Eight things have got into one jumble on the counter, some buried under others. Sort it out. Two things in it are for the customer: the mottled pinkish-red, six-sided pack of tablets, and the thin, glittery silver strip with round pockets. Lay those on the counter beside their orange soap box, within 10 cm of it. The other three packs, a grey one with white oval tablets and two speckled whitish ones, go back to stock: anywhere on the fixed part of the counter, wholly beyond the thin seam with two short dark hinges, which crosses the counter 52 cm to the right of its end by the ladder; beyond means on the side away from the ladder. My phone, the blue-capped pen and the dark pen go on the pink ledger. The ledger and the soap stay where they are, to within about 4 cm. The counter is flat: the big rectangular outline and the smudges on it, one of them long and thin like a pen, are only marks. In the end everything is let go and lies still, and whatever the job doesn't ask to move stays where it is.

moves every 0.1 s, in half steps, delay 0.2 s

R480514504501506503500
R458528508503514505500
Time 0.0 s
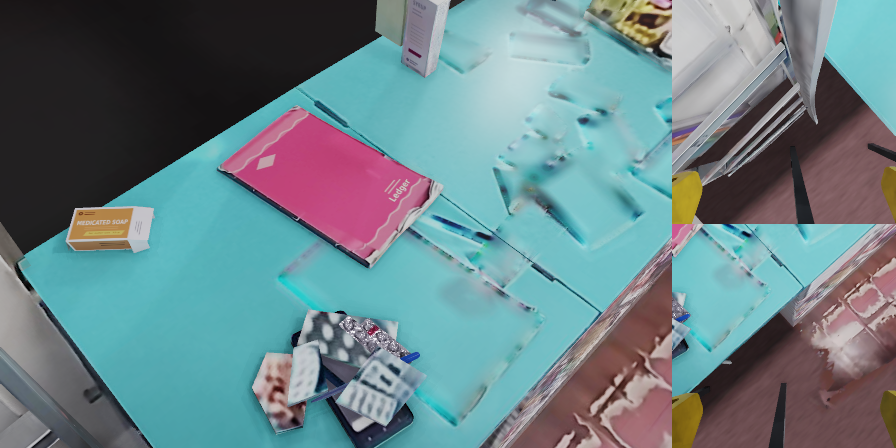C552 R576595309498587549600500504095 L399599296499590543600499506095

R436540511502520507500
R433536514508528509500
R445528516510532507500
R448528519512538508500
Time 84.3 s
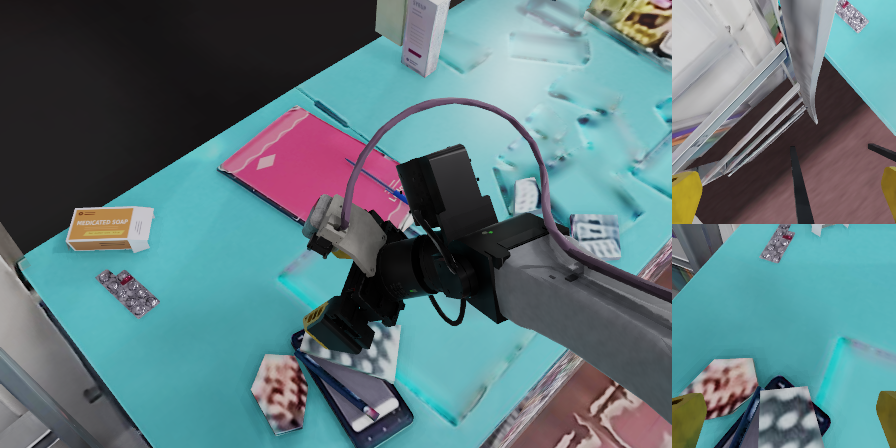C552 R495642339427565522530502595090 L399599296499590543600499506095

R534510452494480500500
R528504458493484502500
R519502466495488503500
R513504471493490502500
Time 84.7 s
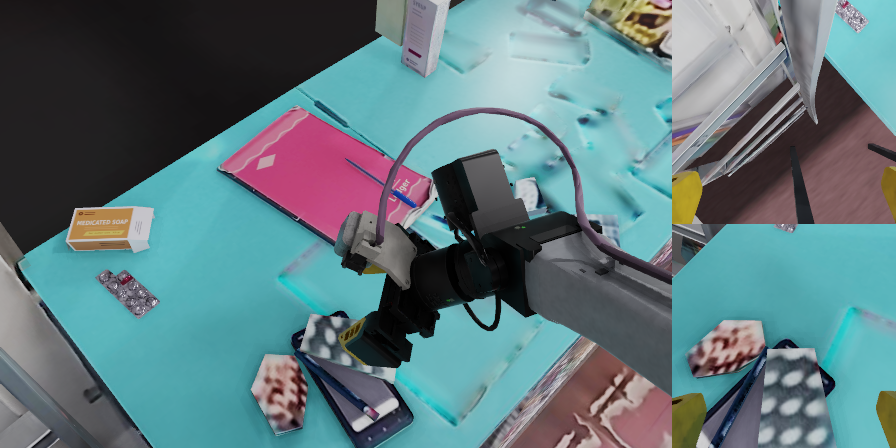C552 R502645336427567515523504597090 L399599296499590543600499506095

R509508471492492504500
R506510475491492503500
R508514475491494503500
R507520477489494503500
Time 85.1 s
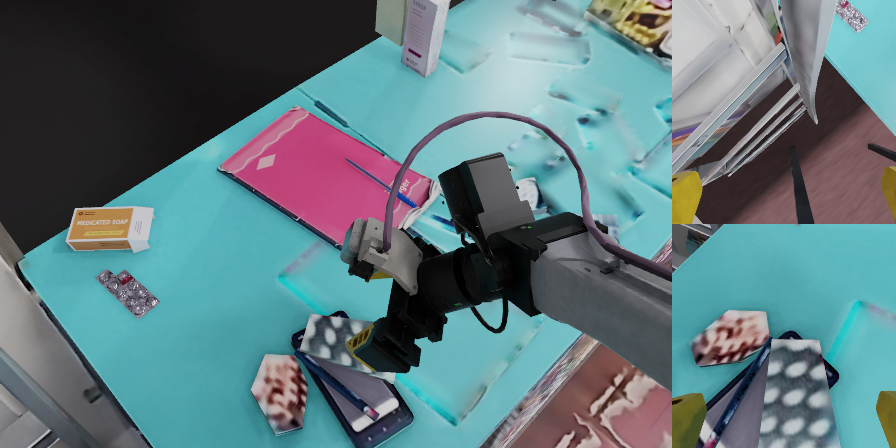C552 R504646335427567513520504598090 L399599296499590543600499506095

R507518477489496503500
R507514477491496503500
R507508479492496504500
R506504481492496504500
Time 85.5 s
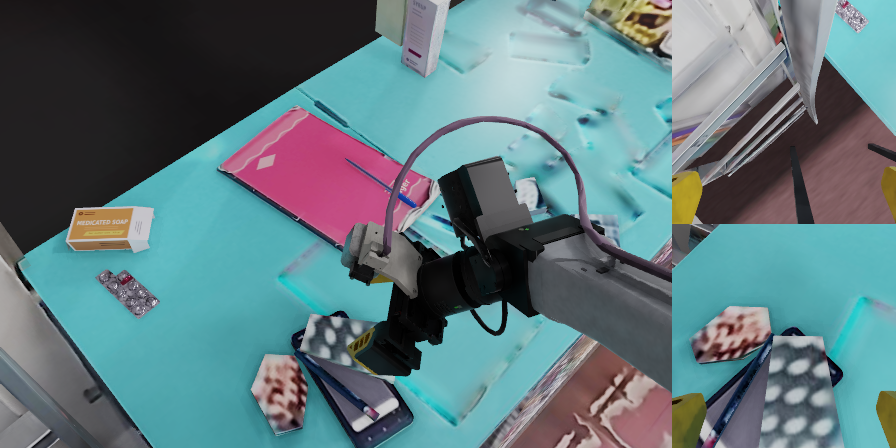C552 R504648334427568511520505598090 L399599296499590543600499506095

R505502483494496505500
R505502483494496505500
R505502483494496505500
R503502482494496505500
R503502482494496505500
R503500484495496503500
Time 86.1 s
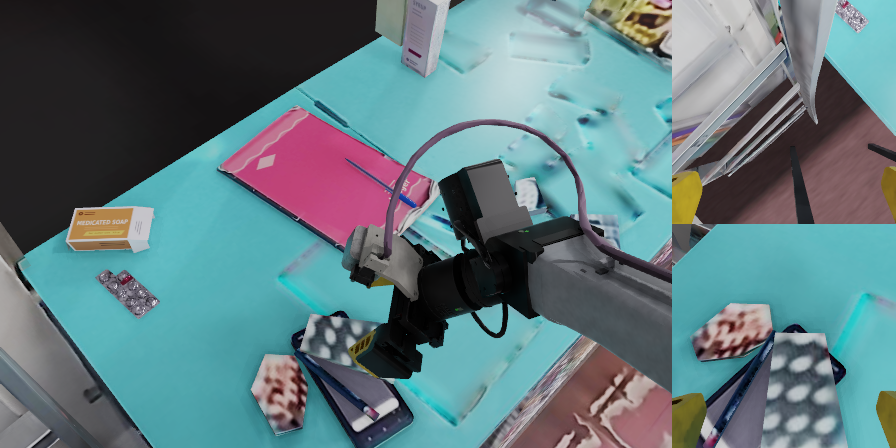C552 R504649334427568511520506598090 L399599296499590543600499506095

R502498486495496503500
R504498487
R504498487
R504498487
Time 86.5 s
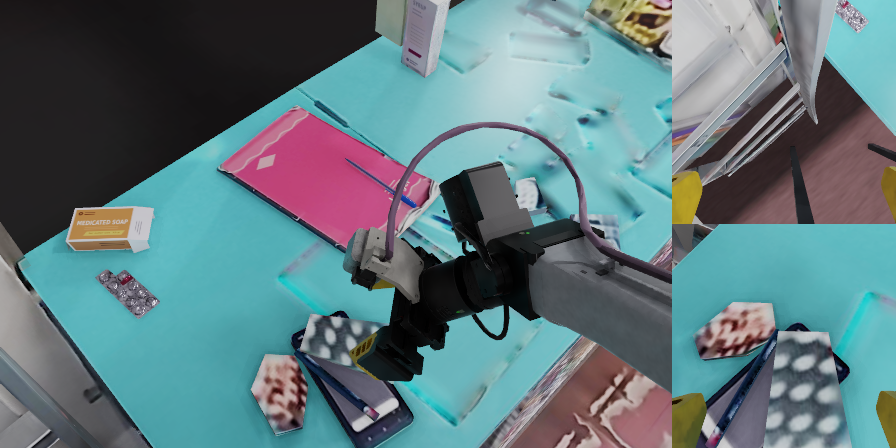C552 R504649333427568510519506598090 L399599296499590543600499506095

R502498486
R502498486
R502498488
R503498490
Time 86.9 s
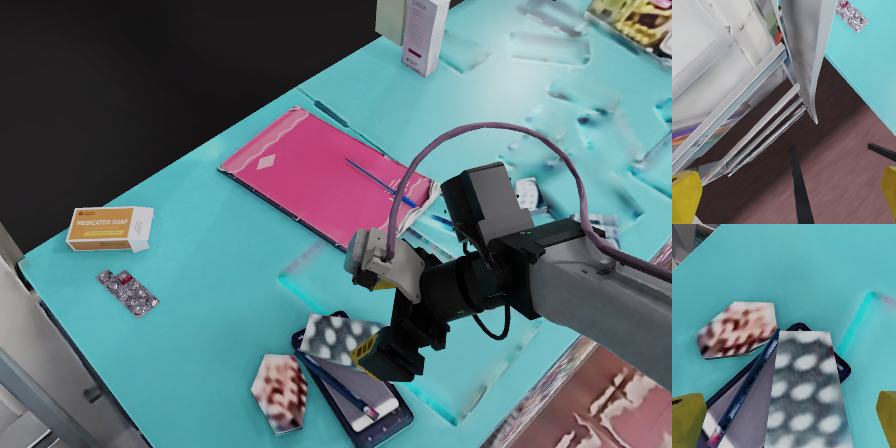C552 R504649333427567509519507598090 L399599296499590543600499506095

R502498492
R502498492
R502498494
R502498494
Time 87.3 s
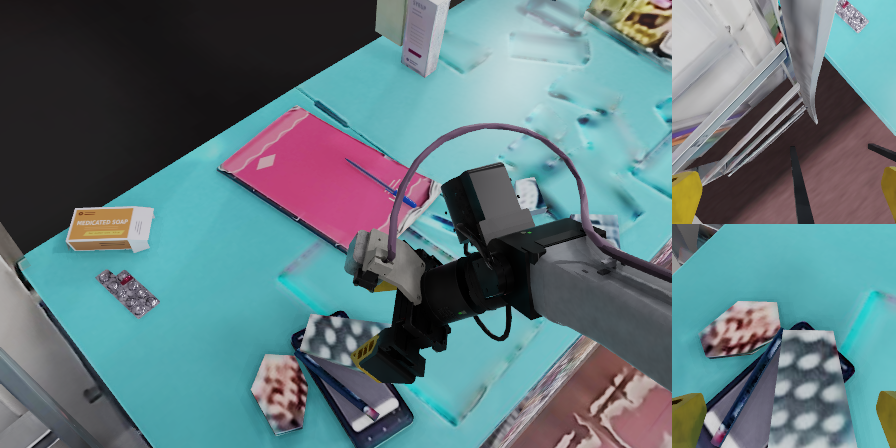C552 R504649332427567508518508598090 L399599296499590543600499506095

R502498494
R502498494
R502498494
R502498494
R501498496
R501498496
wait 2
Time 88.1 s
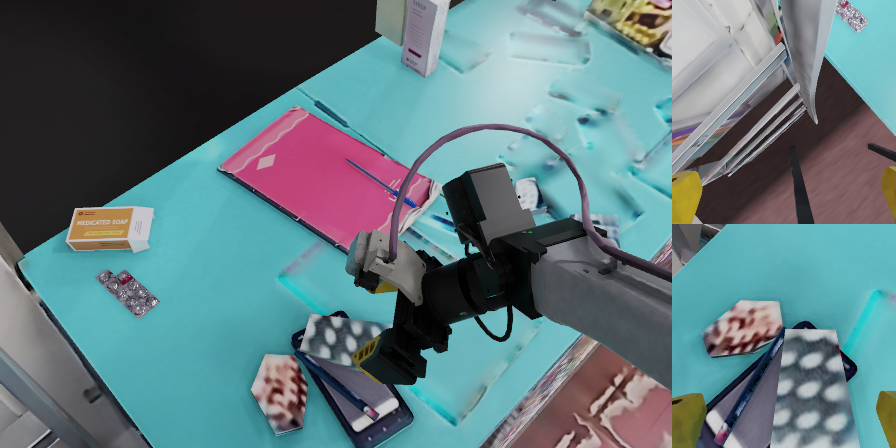C552 R505649332426567508518509598090 L399599296499590543600499506095

hold
R497514518502502507500
R493530536505502512500
R492550533503502511500
R493562523502502507500
R492560512
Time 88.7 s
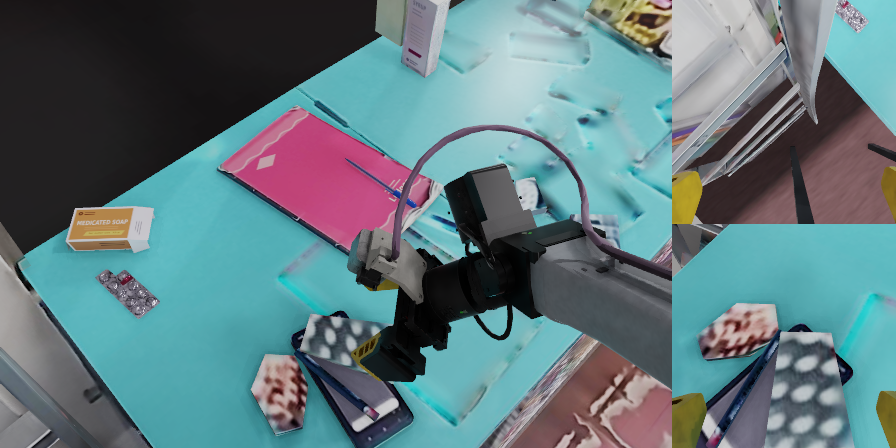C552 R504651334424565508518508598090 L399599296499590543600499506095

R492550512505502506500
R492536512505502504500
R493532510
R494528511
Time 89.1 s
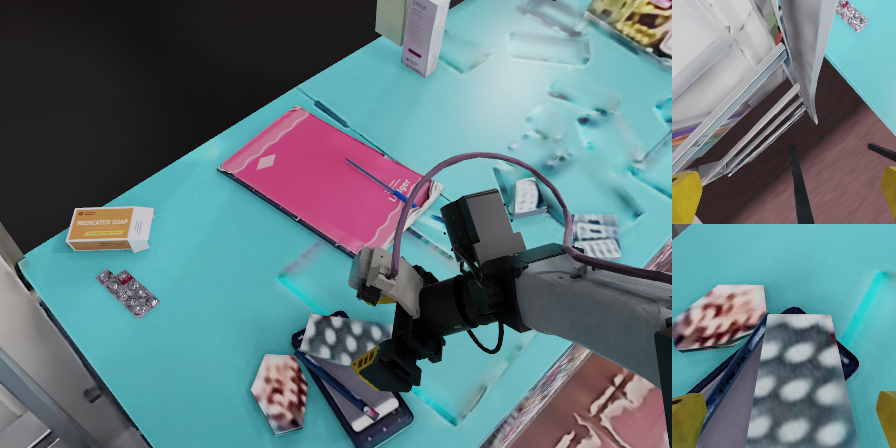C552 R504661335424564508518509598090 L399599296499590543600499506095

R495526509
R496526507
R496526505
R496524505
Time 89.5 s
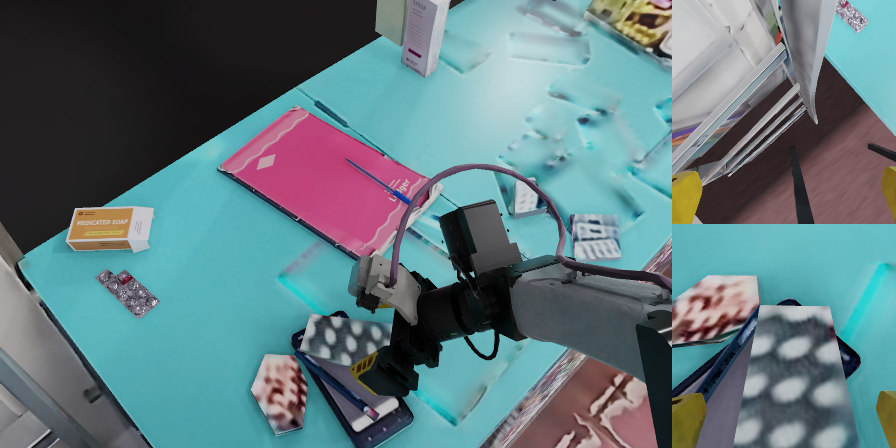C552 R504664335423563509518508598090 L399599296499590543600499506095

R496526505
R496526505
R496522505
R497518503
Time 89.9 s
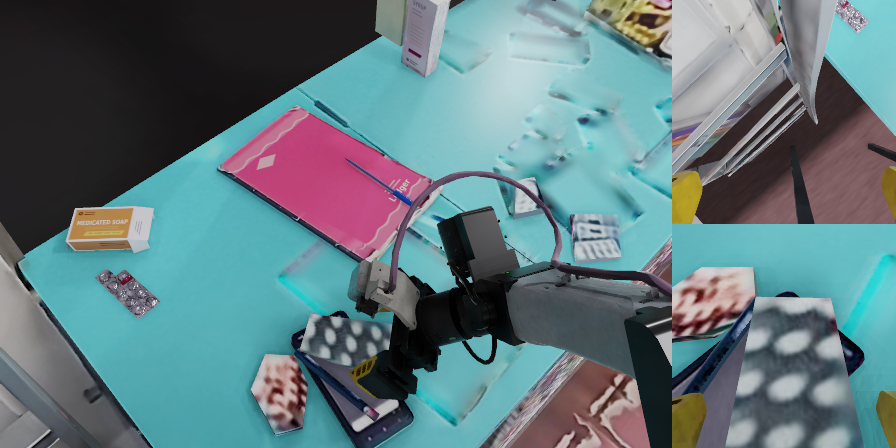C552 R504666335423563509518508598090 L399599296499590543600499506095

R497512503
R497510503
R497510501
R497510501
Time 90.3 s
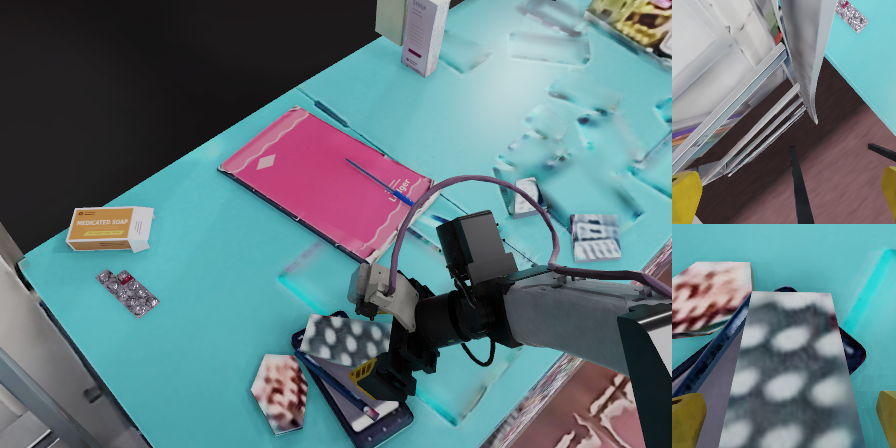C552 R504668336423563509518507598090 L399599296499590543600499506095

R497510501
R497510501
R497510501
R497510501
R497510501
R497510503
R497508501
R497506501
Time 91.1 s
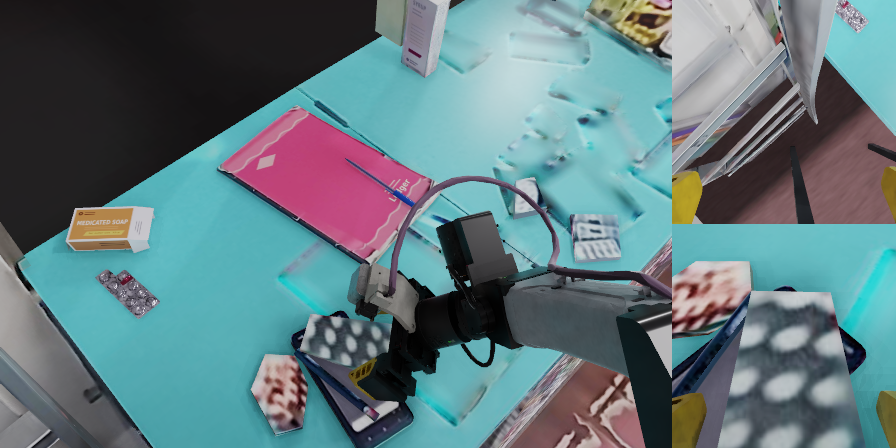C552 R504668336423563509518507598090 L399599296499590543600499506095

hold
hold
hold
hold
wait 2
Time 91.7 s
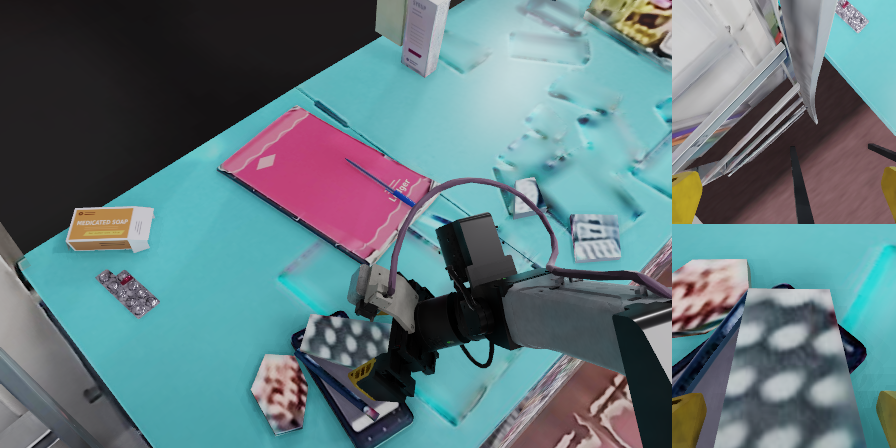C552 R504669336423563509518508598090 L399599296499590543600499506095

hold
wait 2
R500500500500500500494
R500500500500500500494
R500500500500500500489
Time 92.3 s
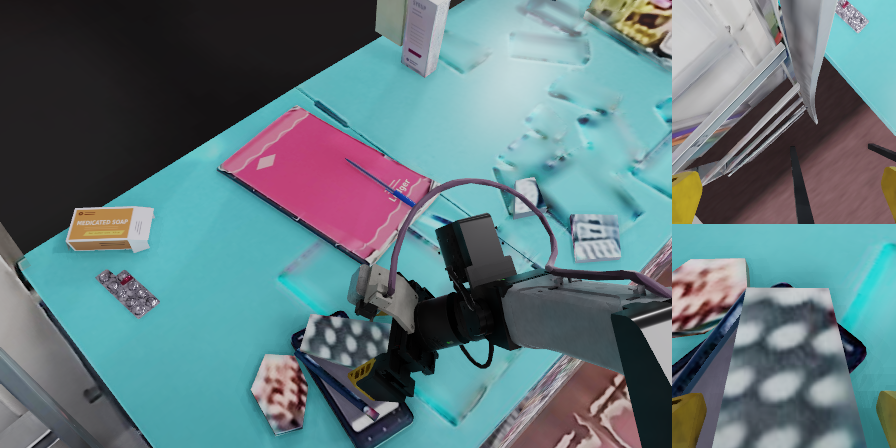C552 R504669336423563510519508598089 L399599296499590543600499506095

R500500500500500500489
R500500500500500500489
R500500500500500500489
R500500500500500500489
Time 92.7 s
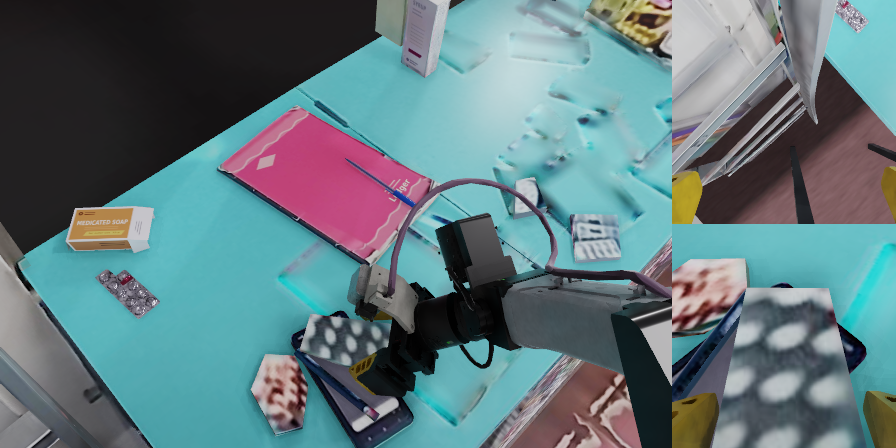C552 R504669336423563510519508598075 L399599296499590543600499506095

R500500500500500500489
R500500500500500500494
R500500500500500500494
R500500500500500500494
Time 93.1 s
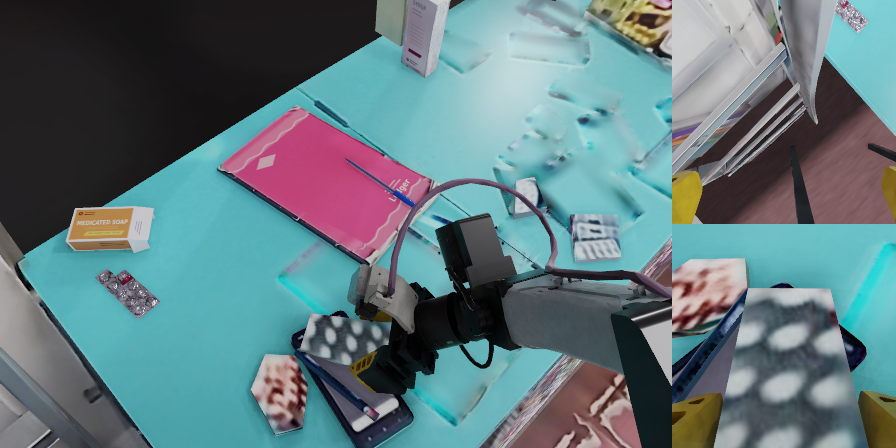C552 R504669336423563510519508598071 L399599296499590543600499506095

R500500500500500500504
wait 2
R498476506506500502500
R497454510510500503500
R497422518515500505500
R494388525523500507500
R508370542527508508500
R521368555527514508500
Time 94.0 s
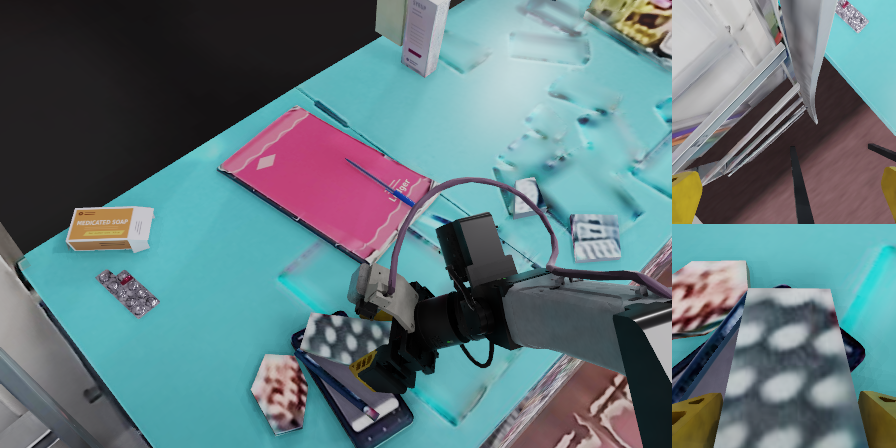C552 R504668336423563510519507598071 L399599296499590543600499506095

R548400561519526506500
R566432565511534504500
R564454558506532500500
R565462560507534498500
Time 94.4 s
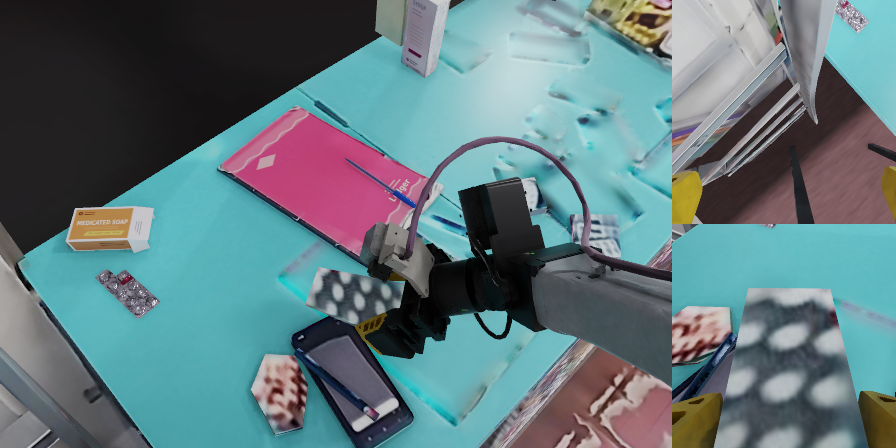C552 R507654343421558521526499597071 L399599296499590543600499506095

R568462563507536498500
R571460566509538499500
R578460573509540499500
R579460575511540497500
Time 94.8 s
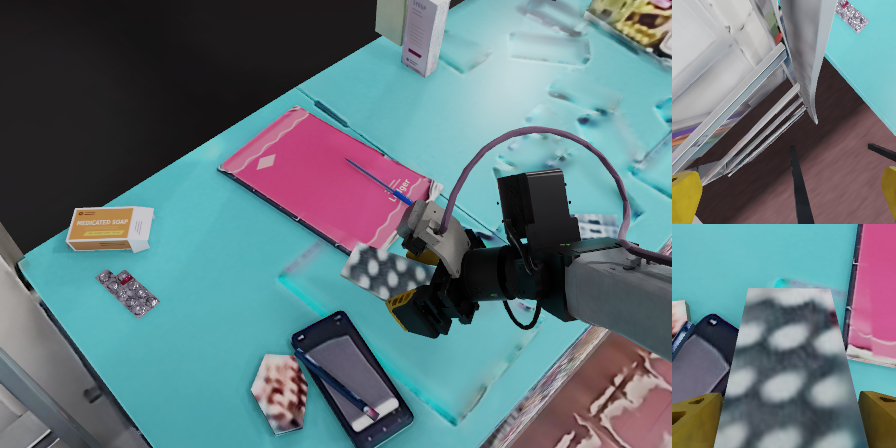C552 R518654350426559532541502591071 L399599296499590543600499506095

R575460576511540497500
R577464576509540497500
R579468577508542496500
R579476575506542495500
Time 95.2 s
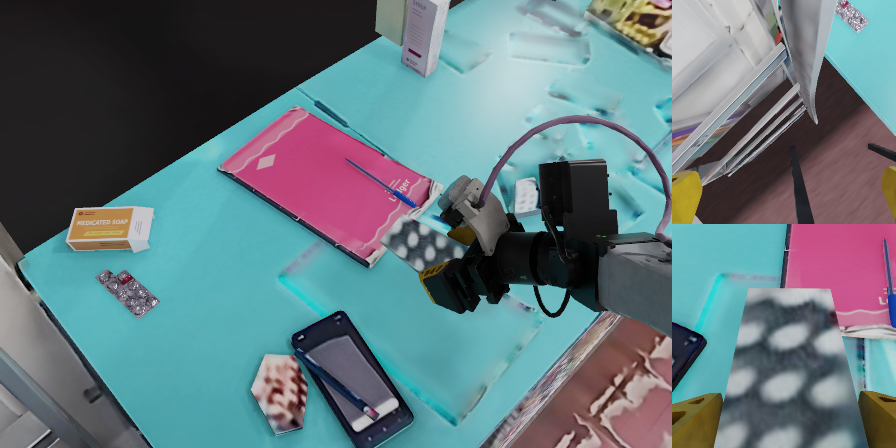C552 R529652358434560545557502582071 L399599296499590543600499506095

R582482574503542497500
R584484574503542497500
R582482572503542497500
R584480573506542495500
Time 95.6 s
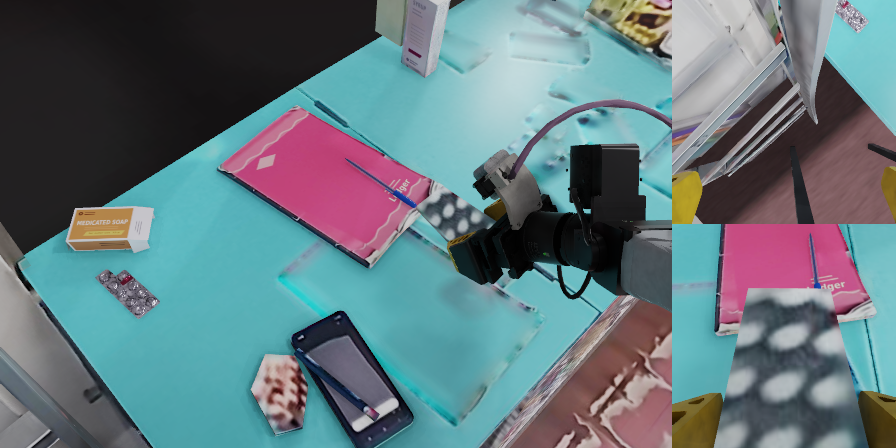C552 R540651368443561556572503570071 L399599296499590543600499506095

R587480571506542495500
R587480571506542495500
R589480572504544495500
R589478572504544495500
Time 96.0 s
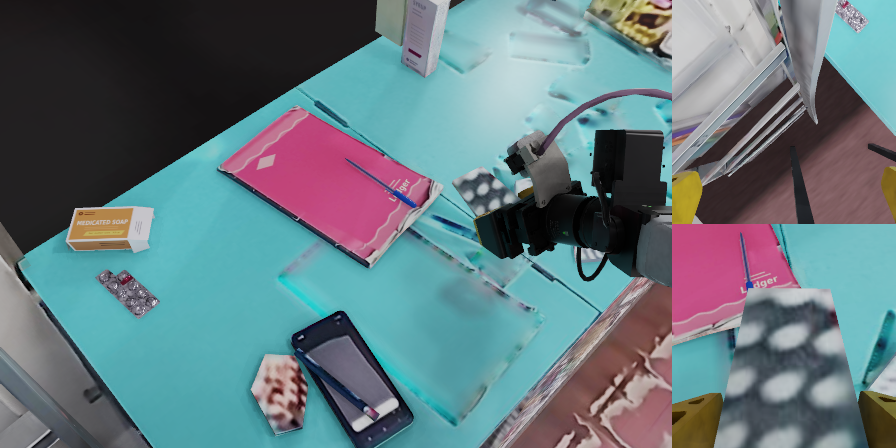C552 R552652376455562564583503555071 L399599296499590543600499506095

R586480567504544495500
R590484562501544496500
R592488560499544496500
R593488558497544495500
